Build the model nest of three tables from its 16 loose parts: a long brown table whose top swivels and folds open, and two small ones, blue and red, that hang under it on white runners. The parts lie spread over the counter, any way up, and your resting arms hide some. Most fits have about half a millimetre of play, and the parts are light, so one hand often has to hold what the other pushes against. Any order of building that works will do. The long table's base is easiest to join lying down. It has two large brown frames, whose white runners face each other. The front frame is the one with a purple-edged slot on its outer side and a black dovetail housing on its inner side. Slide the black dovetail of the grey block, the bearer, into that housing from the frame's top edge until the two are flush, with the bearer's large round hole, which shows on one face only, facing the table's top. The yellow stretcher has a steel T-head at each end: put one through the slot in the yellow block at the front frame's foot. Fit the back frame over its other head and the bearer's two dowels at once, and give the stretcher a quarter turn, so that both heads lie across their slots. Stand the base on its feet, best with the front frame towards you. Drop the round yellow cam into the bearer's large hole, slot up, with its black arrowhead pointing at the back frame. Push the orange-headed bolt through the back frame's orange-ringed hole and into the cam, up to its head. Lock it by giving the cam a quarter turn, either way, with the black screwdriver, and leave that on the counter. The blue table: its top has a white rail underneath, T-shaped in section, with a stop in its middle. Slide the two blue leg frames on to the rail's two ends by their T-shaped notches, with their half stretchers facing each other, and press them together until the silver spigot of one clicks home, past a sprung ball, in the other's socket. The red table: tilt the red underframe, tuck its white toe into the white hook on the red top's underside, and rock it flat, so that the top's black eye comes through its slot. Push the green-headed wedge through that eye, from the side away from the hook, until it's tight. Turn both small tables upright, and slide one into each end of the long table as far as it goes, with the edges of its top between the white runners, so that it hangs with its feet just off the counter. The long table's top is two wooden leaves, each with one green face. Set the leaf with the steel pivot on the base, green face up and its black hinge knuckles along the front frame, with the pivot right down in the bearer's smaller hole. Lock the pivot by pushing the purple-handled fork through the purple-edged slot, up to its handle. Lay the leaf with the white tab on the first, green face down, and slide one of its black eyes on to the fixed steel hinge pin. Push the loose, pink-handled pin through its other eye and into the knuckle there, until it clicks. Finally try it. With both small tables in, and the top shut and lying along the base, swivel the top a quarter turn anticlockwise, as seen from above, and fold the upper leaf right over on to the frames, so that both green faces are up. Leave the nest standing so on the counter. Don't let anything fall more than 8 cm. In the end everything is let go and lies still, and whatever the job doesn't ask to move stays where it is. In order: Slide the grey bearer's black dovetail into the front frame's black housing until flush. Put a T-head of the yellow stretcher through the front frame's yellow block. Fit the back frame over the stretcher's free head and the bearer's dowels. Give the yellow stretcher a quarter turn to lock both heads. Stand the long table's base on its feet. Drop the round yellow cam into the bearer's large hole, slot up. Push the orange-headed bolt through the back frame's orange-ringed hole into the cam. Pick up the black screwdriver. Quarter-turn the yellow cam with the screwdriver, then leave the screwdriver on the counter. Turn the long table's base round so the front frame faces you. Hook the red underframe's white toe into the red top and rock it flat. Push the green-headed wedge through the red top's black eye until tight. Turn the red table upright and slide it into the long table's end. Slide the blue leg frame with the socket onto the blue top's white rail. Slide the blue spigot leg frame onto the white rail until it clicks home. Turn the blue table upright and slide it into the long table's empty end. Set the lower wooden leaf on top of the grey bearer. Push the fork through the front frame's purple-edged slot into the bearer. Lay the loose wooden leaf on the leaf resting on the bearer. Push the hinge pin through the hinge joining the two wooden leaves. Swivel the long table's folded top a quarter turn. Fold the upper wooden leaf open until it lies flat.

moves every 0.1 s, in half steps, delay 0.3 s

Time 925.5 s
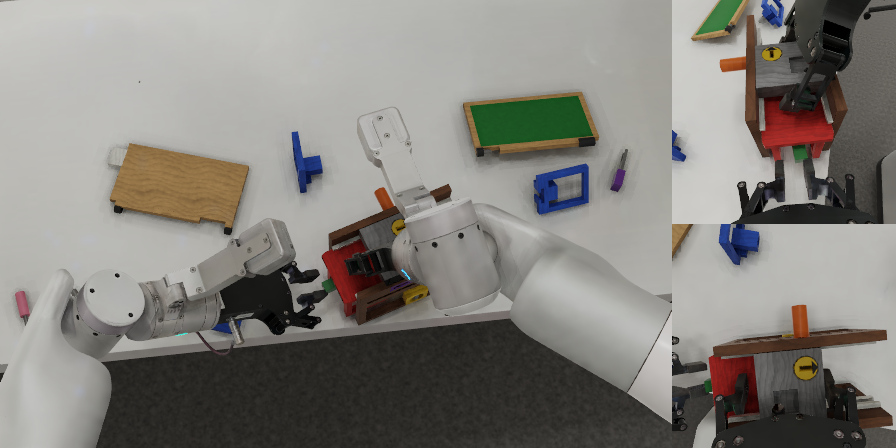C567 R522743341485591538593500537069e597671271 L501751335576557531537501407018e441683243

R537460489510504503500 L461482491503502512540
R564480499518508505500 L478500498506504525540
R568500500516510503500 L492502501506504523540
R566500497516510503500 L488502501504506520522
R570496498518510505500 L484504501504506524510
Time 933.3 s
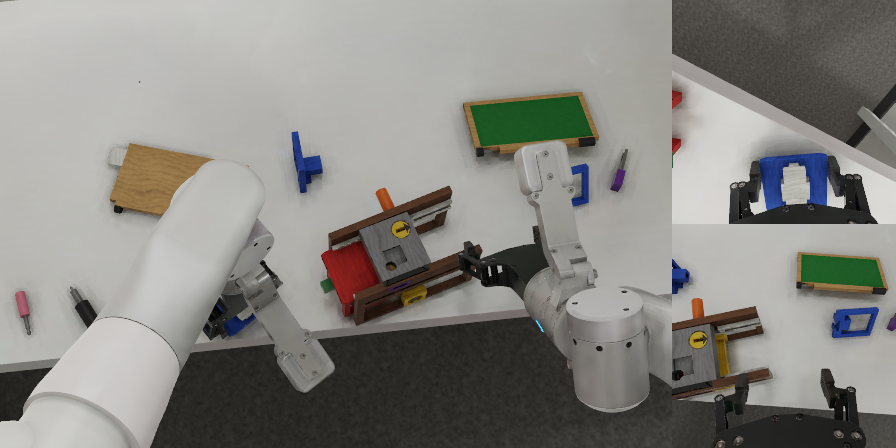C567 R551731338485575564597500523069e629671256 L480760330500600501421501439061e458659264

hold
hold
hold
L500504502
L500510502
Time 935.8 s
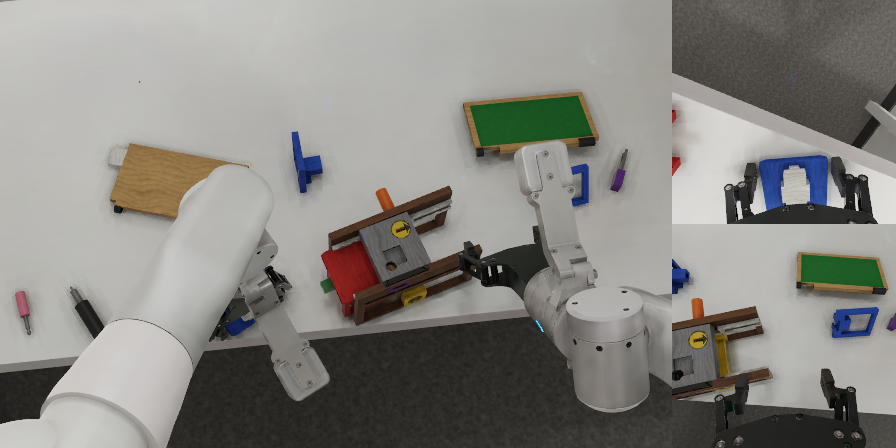C567 R551731338485575564597500523069e629671256 L481763330500600501417501444070e460661264

L500484500
L500458504
L502438504
L507416515506488498460
L510402523508478499460
L512416527512472497463
L514438527514468497482
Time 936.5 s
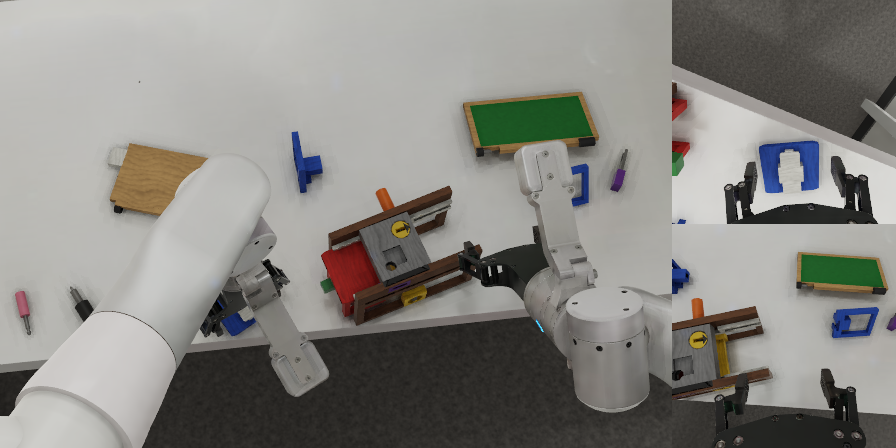C567 R551731338485575564597500523069e629671256 L481755330499600501418500442064e456656264

L510456519512466497493
L512462521512468497500e490470499
L510470519512468497500e492472499
L506472521514466497500
L509476517514466495500
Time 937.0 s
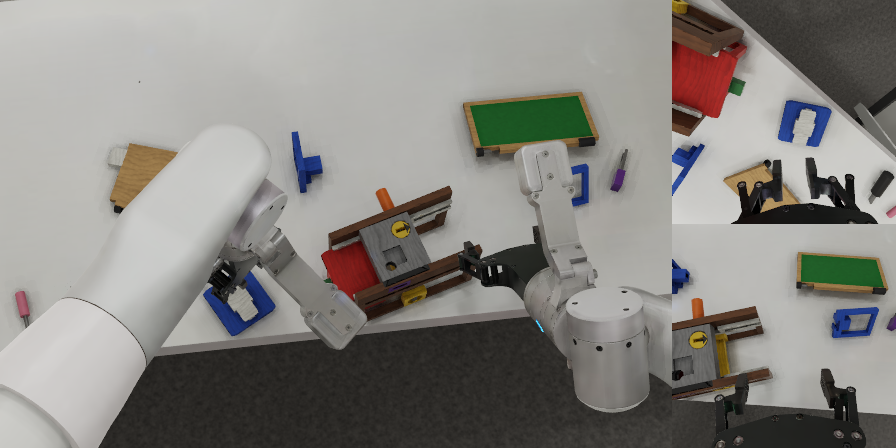C567 R551731338485575564597500523069e629671256 L483739336499599511438508422022e449648263

L510478519515466493500
L513480517513468491500
L513482517513468491500
L511488515513468491500
L513490515513468491500
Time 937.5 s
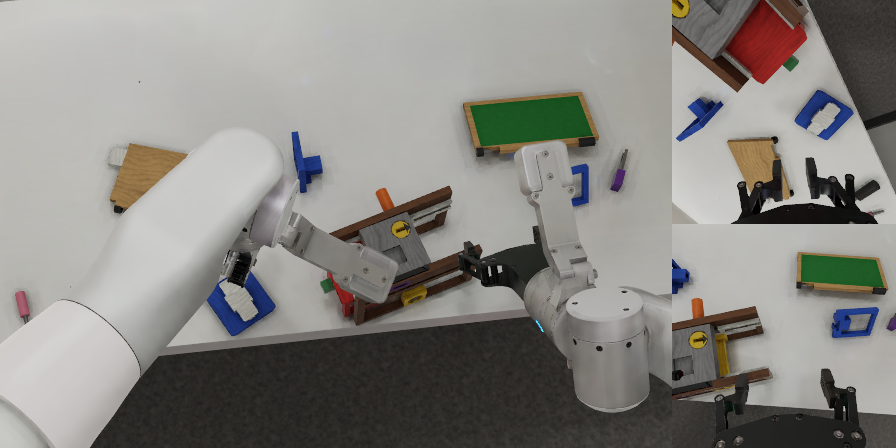C567 R551731338485575564597500523069e629671256 L485733341497597523466521408022e447644263

L511490515513466489500
L513492513513468487500
L511494513513468487500
L511494513513468487500
L513496513513468487500
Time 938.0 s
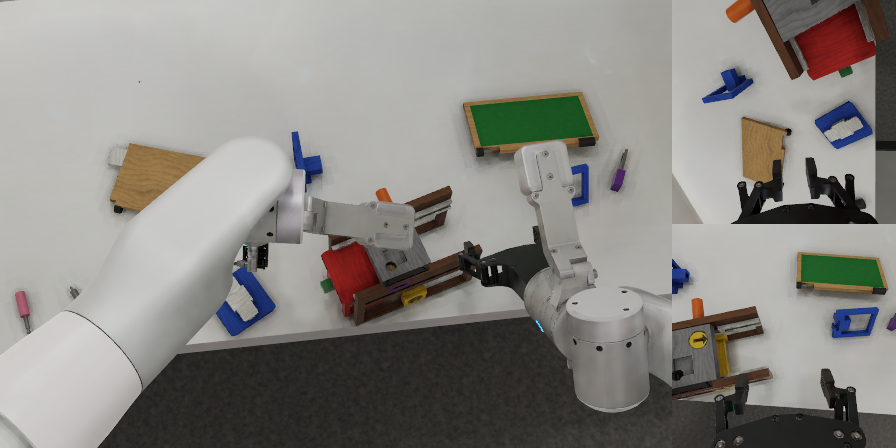C567 R551731338485575564597500523069e629671256 L487730345496594534498534406022e445647262

L513498513513470485500
L513500513513470485500
L511500513513468485500
L515502511513470483500
L519502512514472481500
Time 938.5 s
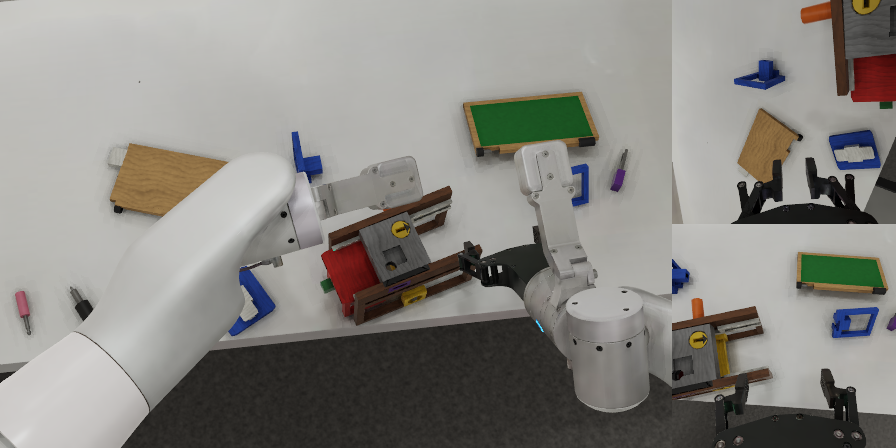C567 R551731338485575564597500523069e629671256 L488729350494589545529545416022e444655260

L515504511514470479500
L517506511512470479500
L517508509512472479500e526558482
L517508511514472479500e528556480
L513508511514472479500
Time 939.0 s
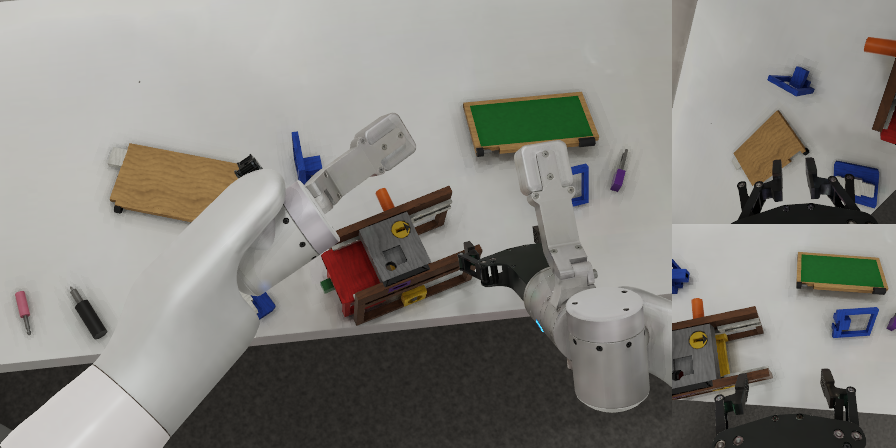C567 R551731338485575564597500523069e629671256 L489728354491583556557550435022e447669256

L517510511514472477500
L515512511514472477500
L515514509512474475500
L515516511512474475500
L513516513514474475500
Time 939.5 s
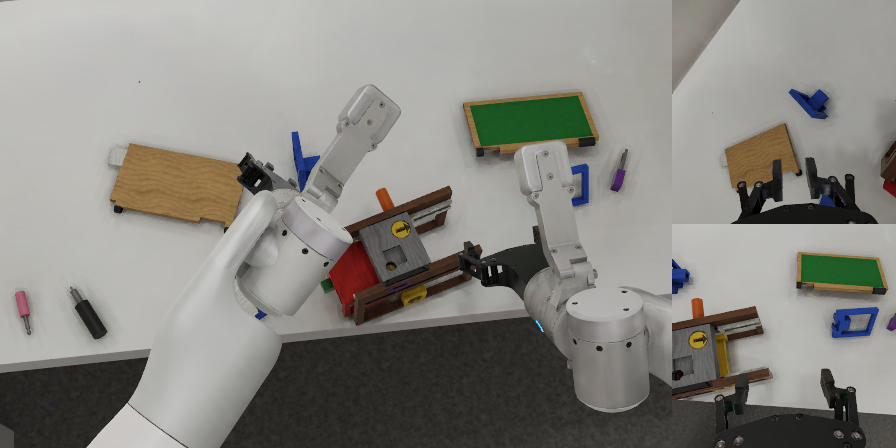C567 R551731338485575564597500523069e629671256 L491729358489576565579546460022e455683250

L515518513514474475500
L513520513514474475500e527520484
L515522513514476473500e521514488
L507524515516478477500
L511530515514478473500
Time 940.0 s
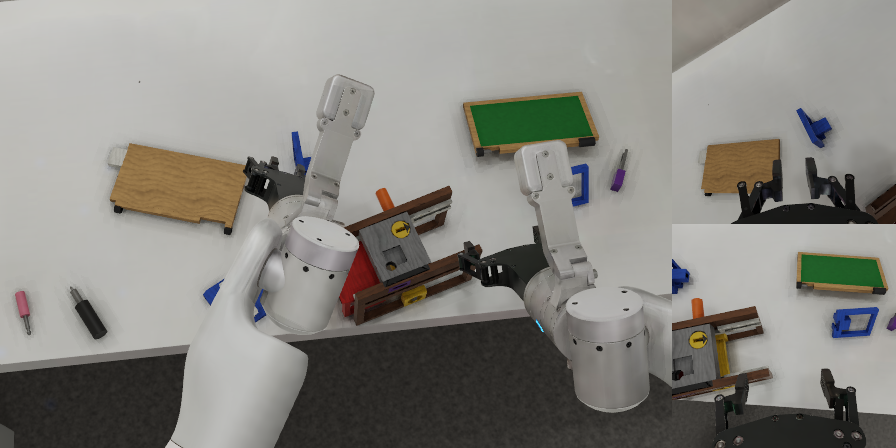C567 R551731338485575564597500523069e629671256 L494732362488568572594531486022e467694244

L513534515514476473500
L509534513510482481500
L509534507505492488500
L505526506505494492500e497494508
L506522504502496494500e493492509
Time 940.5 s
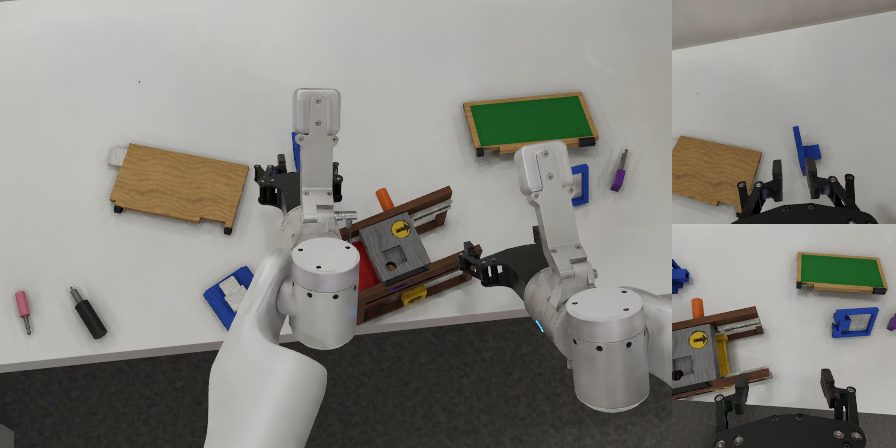C567 R551731338485575564597500523069e629671256 L496738367486560579599510509022e473697242

L500512506502498498500
L501510508502496496500
L505512506502496494500
L507510507502498494500
L503508506502498494500e495492510
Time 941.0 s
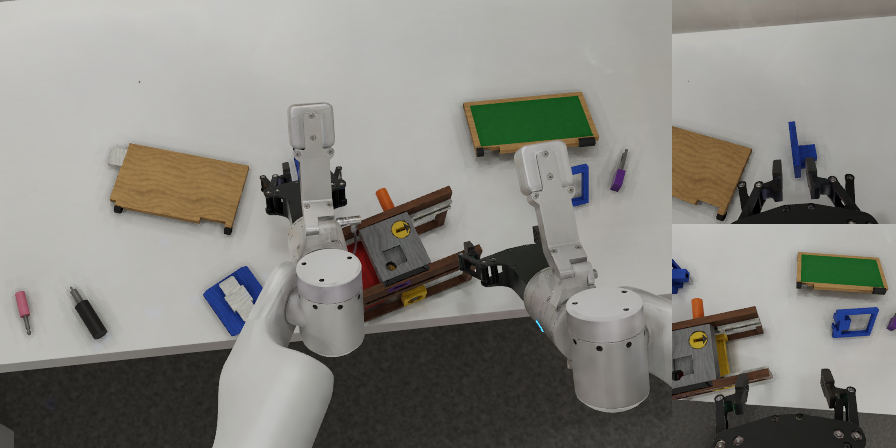C567 R551731338485575564597500523069e629671256 L496744368486558580599504514022e474696243

L504504504e493492509
L498498504
hold
hold
hold
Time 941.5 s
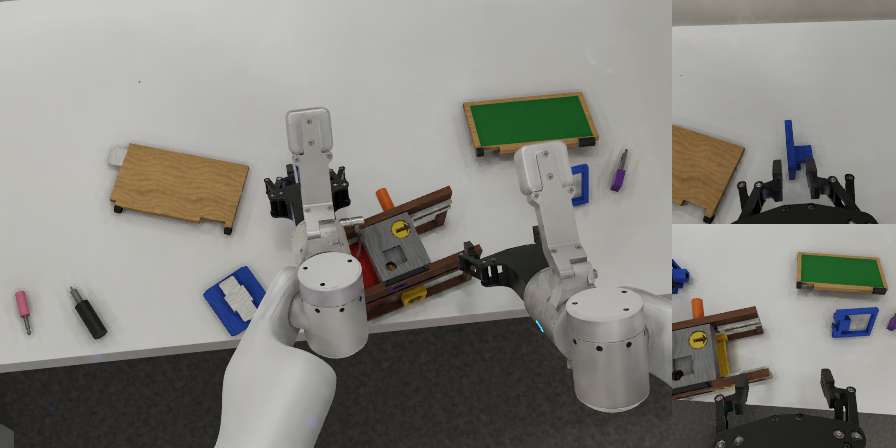C567 R551731338485575564597500523069e629671256 L497746369487557581599500516022e475695244

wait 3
L497506510
L497514518
L503512518
L505508516
L503508514
L503506512
L503506510e503482518
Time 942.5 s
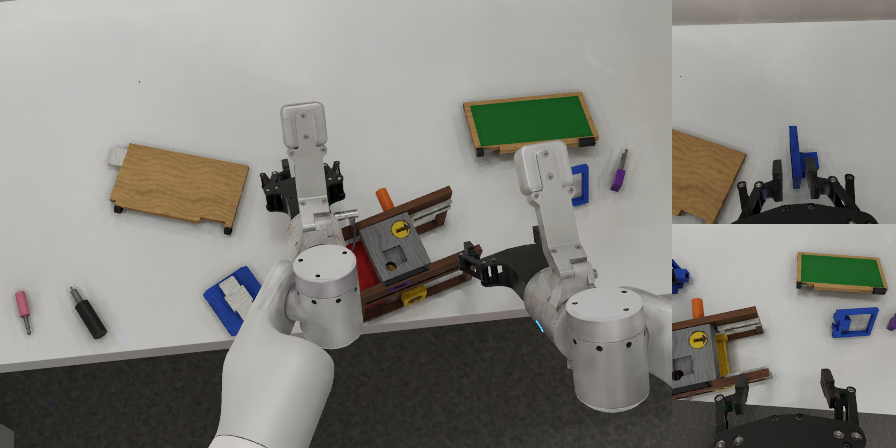C567 R551731338485575564597500523069e629671256 L496749372486557581599500517022e476692247

L505504510e499482516
L499502510
L499504508
L508502505502502500478
L508500503502502500478
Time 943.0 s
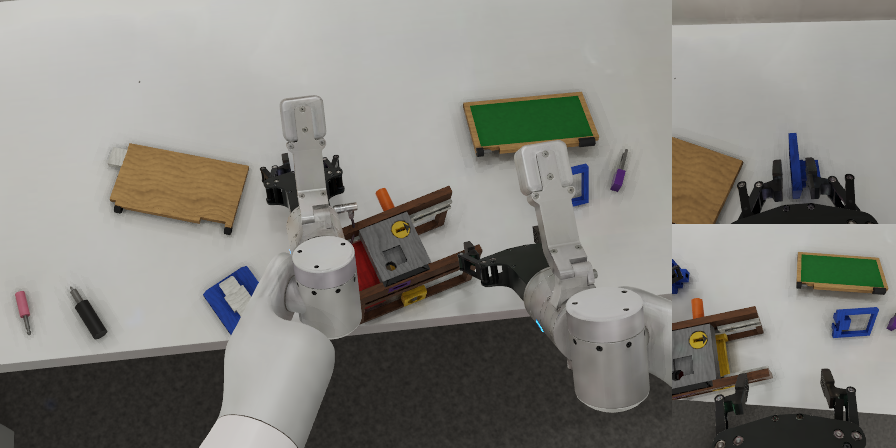C567 R551731338485575564597500523069e629671256 L495751375486557581599500517022e478689251

L508500499500502500489
L506500498500502500493
L504500498500500500493
L502504498498500500493
hold
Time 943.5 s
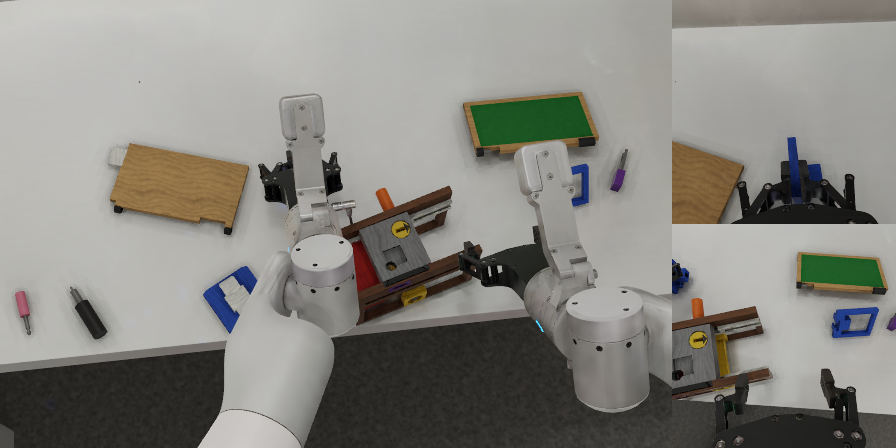C567 R551731338485575564597500523069e629671256 L495751376486557581599501516008e479688252

L504500500
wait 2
R472488494504496502500 L499490492498506500493
R445478487508492505500 L491480485498512500493
R427474482508490505500 L477476482498514500493
R453484488504494502500 L485488487498510500493
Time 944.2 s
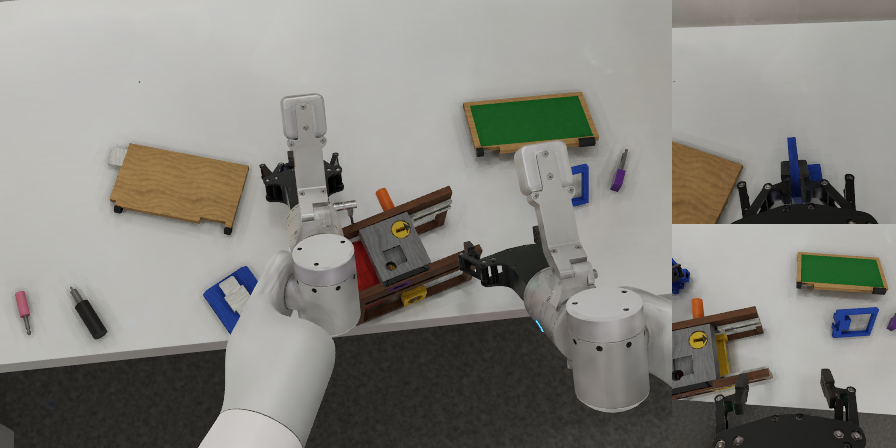C567 R551731338484575565597500523069e629672256 L496750375487557581599501515008e478688251

R449488490508490505500 L485496489500512502493
R439490487512488505500 L483502483498518502493
R424494478511486507500 L472504478496520502493
R447496484506490504500 L479502484498514502493
R449502486506490504500 L481500486500514502493
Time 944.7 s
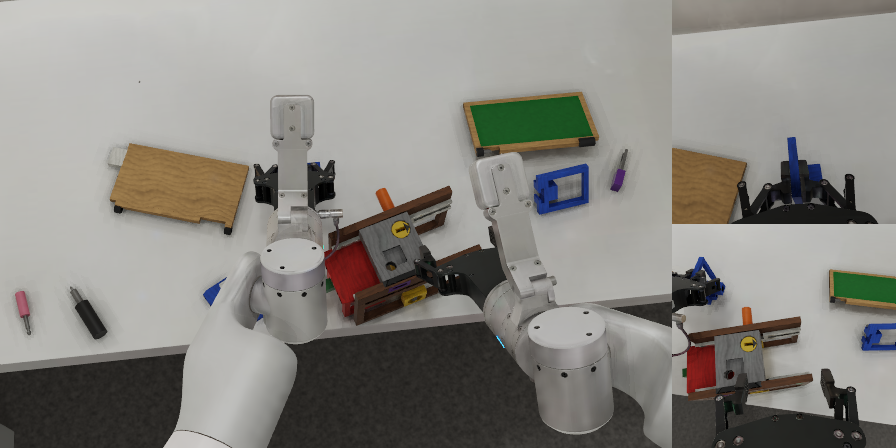C567 R537727336477569568595501530069e625674258 L494747372498559581600500502008e466691247

R437504485512488505500 L484502481498520502493
R425510480512486505500 L472502478498520504493
R449508484506490502500 L479502486498514502493
R451512486508492505500 L481502486498514502493
R441518487512490505500 L481500482500518502493
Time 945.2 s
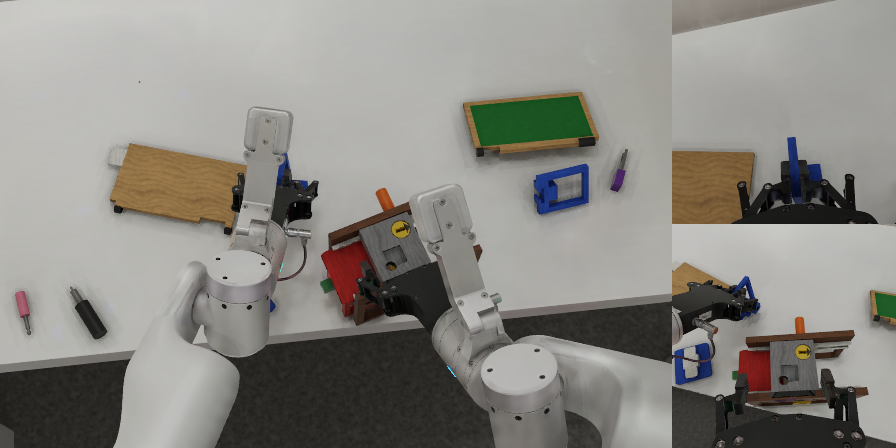C567 R521726332467561572592502540069e618677260 L490747367511561579599500485008e455691243

R430528478510486505500 L471498482500520502493
R453518486506492502500 L481500488500514502493
R457526488506494502500e473524492 L479498490502514502493
R449534490510492505500e465530489 L483498485502520502493
R440548479508490505500 L469498481500520502493
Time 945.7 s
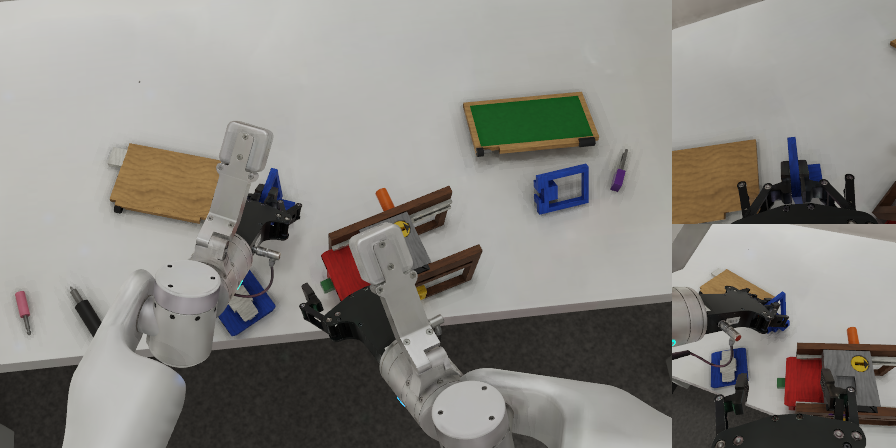C567 R507729329458554573587502549069e611681260 L486748362523562575595500470008e446689240

R461534485504492502500 L481498488500514502493
R465538487504494502500 L477498490502512502493
R464548493506496502500 L481498484502520500493
R455564484504494502500 L469502481502520502493
R471542490504496500500 L477500490502512502493
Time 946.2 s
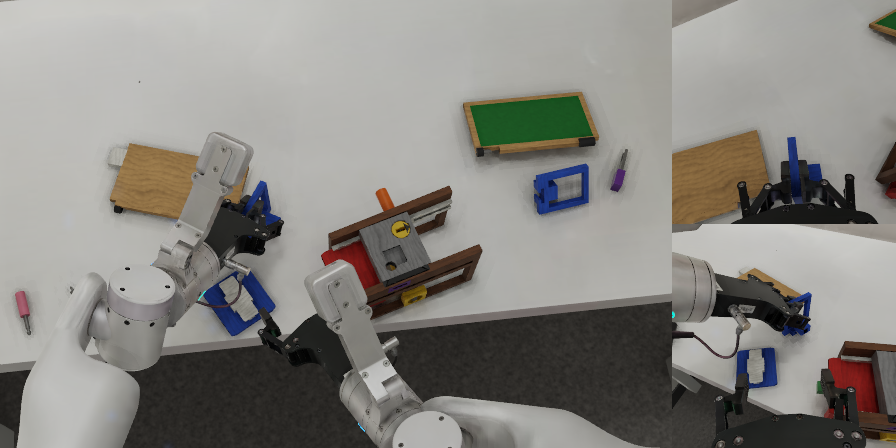C567 R495737326451547574584501554069e603687259 L483748358535562570590500455008e440686239

R479548490 L479500488502514500493
R478558494502498500500 L481498484502518500493
R479564490 L471502486502516502493
R485550493500498500500 L481500488502514502493
R490526495 L477500484502518500493
